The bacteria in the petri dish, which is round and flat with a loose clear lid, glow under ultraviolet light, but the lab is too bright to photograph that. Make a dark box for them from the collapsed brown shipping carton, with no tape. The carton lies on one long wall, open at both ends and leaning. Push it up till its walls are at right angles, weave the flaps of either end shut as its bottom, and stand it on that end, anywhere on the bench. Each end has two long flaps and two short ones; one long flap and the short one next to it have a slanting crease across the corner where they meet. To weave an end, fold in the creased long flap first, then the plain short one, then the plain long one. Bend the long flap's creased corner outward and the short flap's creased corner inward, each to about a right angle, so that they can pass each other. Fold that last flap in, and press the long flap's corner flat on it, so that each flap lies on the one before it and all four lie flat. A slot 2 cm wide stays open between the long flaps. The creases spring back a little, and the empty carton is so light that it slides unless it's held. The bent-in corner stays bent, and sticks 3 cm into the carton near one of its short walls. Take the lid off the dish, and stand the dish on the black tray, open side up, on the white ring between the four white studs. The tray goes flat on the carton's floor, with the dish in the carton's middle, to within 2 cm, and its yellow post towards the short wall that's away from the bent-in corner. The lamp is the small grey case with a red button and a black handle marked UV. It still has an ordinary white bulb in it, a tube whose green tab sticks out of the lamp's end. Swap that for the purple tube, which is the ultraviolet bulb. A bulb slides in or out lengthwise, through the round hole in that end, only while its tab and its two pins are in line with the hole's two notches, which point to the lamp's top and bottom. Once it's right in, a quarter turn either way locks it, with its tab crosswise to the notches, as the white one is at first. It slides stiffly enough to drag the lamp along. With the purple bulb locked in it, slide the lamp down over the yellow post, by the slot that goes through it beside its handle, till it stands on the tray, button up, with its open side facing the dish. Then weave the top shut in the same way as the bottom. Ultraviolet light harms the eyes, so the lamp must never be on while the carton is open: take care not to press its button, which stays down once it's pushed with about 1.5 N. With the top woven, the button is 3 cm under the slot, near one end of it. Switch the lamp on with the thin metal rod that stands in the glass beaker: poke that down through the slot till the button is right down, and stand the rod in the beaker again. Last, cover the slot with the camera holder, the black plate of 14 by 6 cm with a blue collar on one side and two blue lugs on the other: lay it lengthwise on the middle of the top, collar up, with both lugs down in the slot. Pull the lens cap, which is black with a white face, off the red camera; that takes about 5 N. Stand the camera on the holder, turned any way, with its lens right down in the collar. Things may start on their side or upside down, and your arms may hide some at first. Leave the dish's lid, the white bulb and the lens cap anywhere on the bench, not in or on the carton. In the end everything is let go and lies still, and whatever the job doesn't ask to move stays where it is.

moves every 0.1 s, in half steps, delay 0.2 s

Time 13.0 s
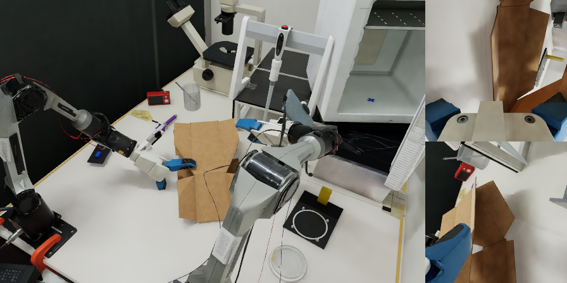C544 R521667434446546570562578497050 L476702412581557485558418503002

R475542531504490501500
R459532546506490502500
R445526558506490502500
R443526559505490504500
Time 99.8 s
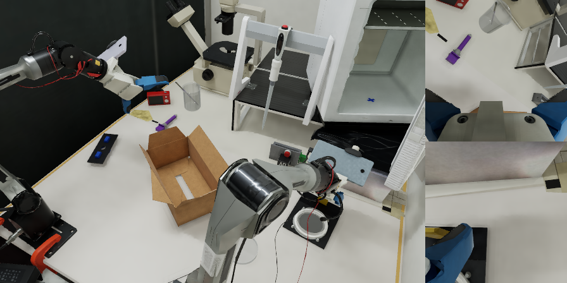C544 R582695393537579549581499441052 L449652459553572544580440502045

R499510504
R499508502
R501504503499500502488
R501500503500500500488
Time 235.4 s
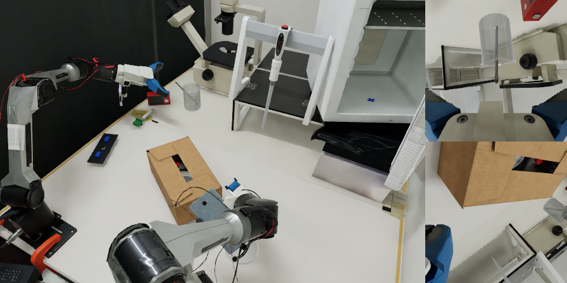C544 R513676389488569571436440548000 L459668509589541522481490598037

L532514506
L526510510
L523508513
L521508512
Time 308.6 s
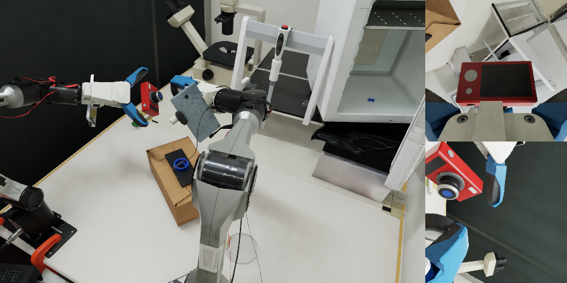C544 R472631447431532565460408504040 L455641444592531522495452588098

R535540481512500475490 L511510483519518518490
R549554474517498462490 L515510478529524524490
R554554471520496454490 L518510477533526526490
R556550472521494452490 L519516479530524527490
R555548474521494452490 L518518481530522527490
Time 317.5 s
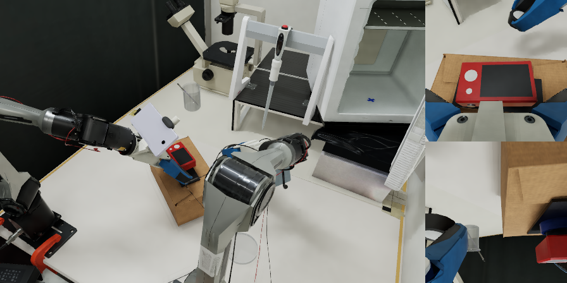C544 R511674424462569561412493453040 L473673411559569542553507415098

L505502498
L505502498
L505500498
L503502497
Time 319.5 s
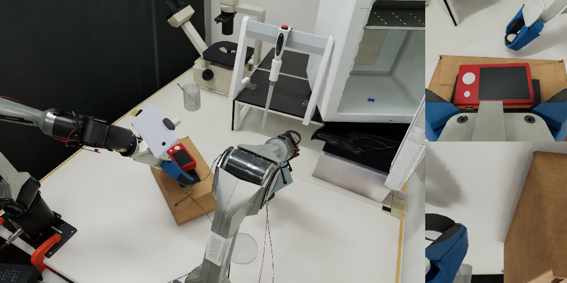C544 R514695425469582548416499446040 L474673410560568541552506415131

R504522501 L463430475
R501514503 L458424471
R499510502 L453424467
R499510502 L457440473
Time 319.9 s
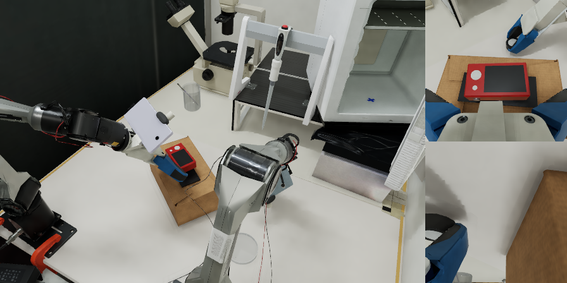C544 R515700426470583547416501446040 L470665408559569542552507415131

R499510502 L455440472
R499508502 L453436471
R499504502 L459442473
R500502500499500502531 L472464483
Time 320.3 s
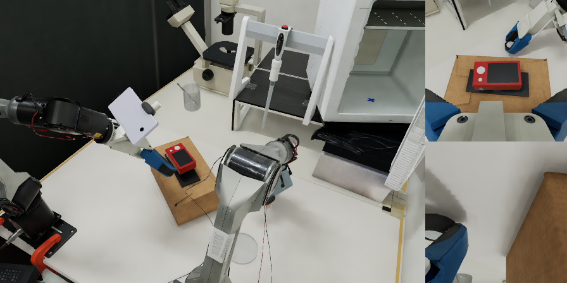C544 R515701426470583547416500446040 L463655404559569542552507415131

R500500500499500502531 L484484492
R500500500500500500520 L491494495
L496494494
L496494494
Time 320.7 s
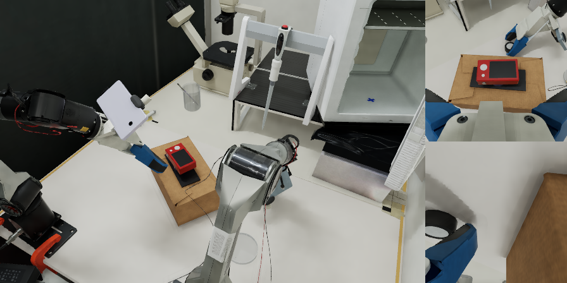C544 R515701426470583547416500446068 L460649402559569542552507415131

L495494496
L497494497
L496498499
L498500499
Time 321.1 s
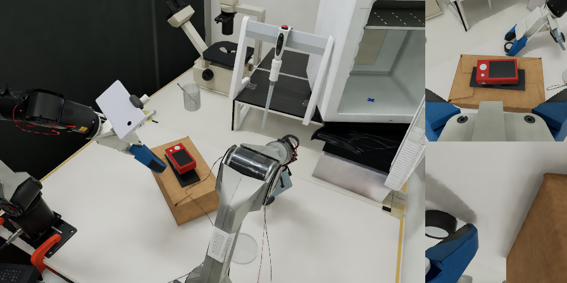C544 R515701426470583547416500446069 L459649401560569542552507415131

R503472497
R505444493
R506418490505500504500
R508410486510500506500
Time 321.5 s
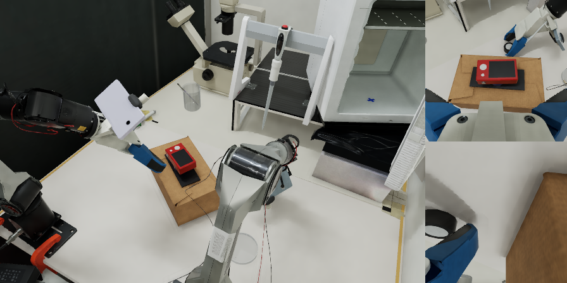C544 R514700426469583547416500446069 L459648401560569542552506415131

R510420485512500507500
R508432486512500507500
R504442491512500507500
R501450492510498506500
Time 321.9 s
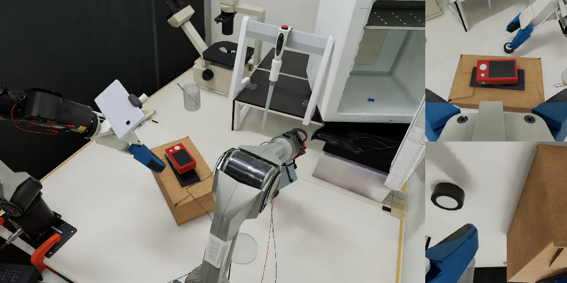C544 R516688424467580551416500446069 L459648401560569542552506415131

R499458491509498505500
R499466491507498505500
R500468494507500505500
R500470494507500505500
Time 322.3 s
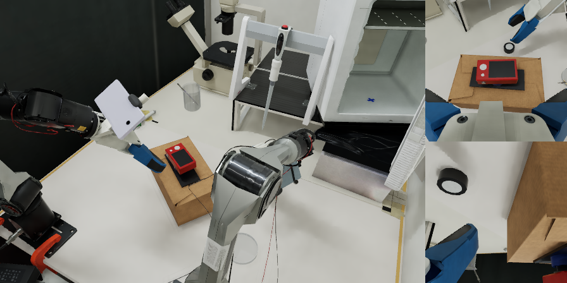C544 R517681423465576555416499446069 L459648401560569542552506415131

R500472496507500505500
R498472493505498504500
R498476493
R498482495
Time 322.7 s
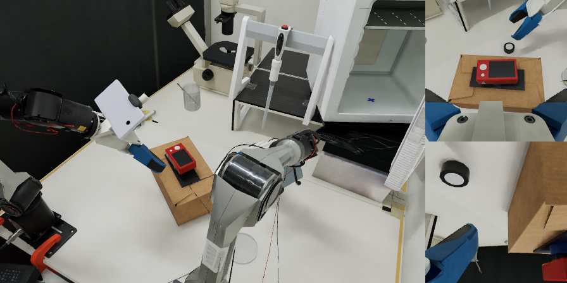C544 R517678423463573557416499446069 L459648401560569542552506415131

R499484497
R500486500
R500486500
R500488500
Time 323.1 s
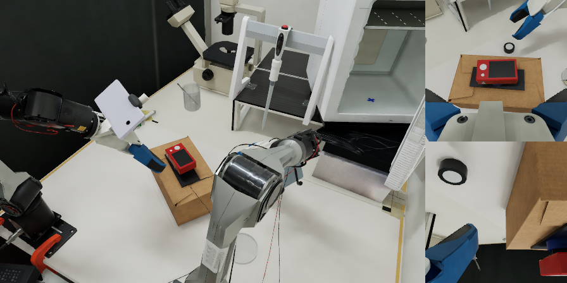C544 R517677422462573557416498446069 L459648401560569542552506415131

R500490500
R502494501
hold
hold
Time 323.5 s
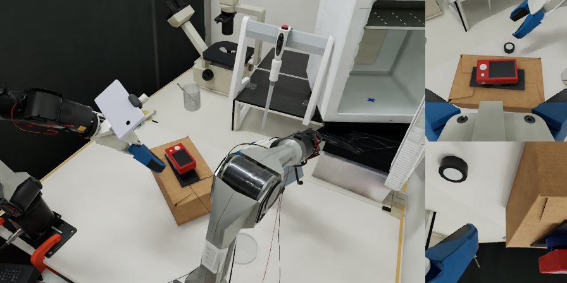C544 R517675422462573557416499445069 L459648401560569542552506415131

hold
hold
hold
hold
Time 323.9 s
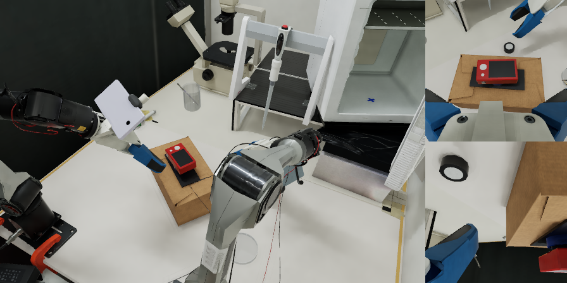C544 R517675422462573557416499445069 L459649401560569542552506415131

hold
hold
hold
hold
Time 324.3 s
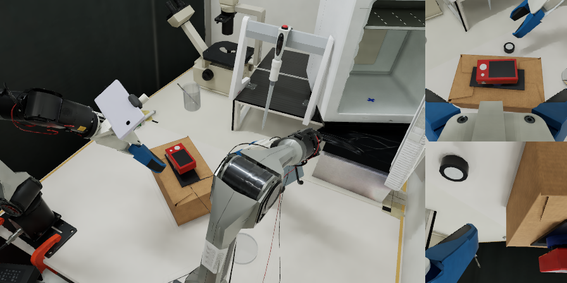C544 R517675422462573557416499445069 L459649401560569542552506415131

hold
hold
hold
hold
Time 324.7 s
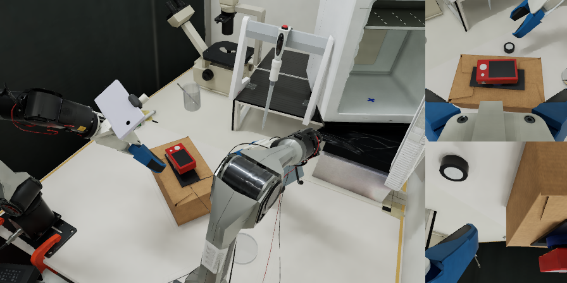C544 R517675422462573557416499446069 L459649401560569542552506415131

done
